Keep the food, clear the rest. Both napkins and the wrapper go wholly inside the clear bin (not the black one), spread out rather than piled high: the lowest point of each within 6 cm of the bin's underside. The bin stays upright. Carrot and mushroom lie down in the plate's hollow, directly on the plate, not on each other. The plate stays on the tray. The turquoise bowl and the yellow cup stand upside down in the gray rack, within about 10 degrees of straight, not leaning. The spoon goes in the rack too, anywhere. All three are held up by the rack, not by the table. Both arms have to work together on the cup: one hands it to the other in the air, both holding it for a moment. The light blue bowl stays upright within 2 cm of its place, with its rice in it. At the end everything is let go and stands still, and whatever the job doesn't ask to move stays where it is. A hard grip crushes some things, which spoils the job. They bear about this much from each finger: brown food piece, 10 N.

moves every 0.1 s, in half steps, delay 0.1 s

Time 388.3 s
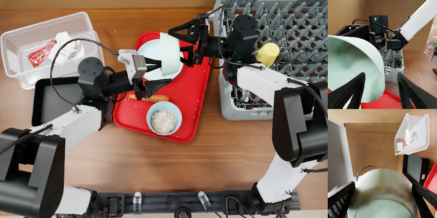C573 R503640335401503512503600498091 L503640313597501525525498403052

R530502506501508498490
R559504511501516498490
R583502517501522496490
R561488508505516497490
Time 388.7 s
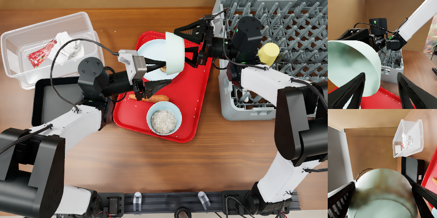C573 R511645338402505519504600492091 L503640313597501525525499403052

R556474496514520490490 L496508501499502508500
R562468485518524483490 L492516499499504516500
R547460484524518485490 L492502497508504513500
R559460492530524479490 L492486497520506515485
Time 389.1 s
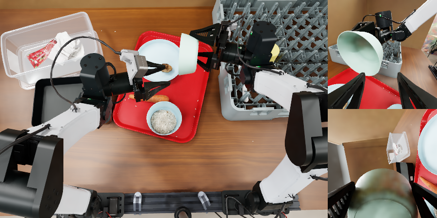C573 R521646339406512532509599488091 L502645313597510524525491403052

R565474488525528475490 L492490497517508518485
R580482487525532468490 L489498496518510523493
R587476491527532463490 L488496498523512525500
R557474494527520471490 L494488500528510516500
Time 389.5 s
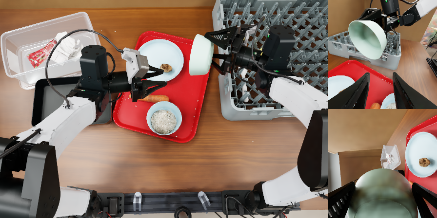C573 R534648338415525547521597486091 L500649312596523518522487403038

R557474494525516468490 L494488504531510515500
R563484489516518463490 L492502504519510519500
R580484489515520456490 L489514507515510524500
R584472494520518452490 L489522513519510525500
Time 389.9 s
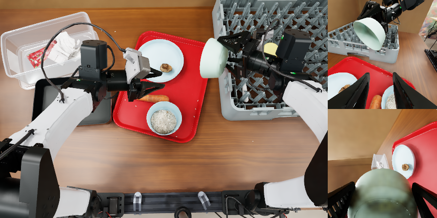C573 R545652336427540555535592480091 L499648311594531514516494402038

R585466499522514448490 L489538515516510528500
R587458506522512446490 L488546517513508530500
R590454509521508444490 L488546517513508530500
R590454509517504442490 L488548517511508531500
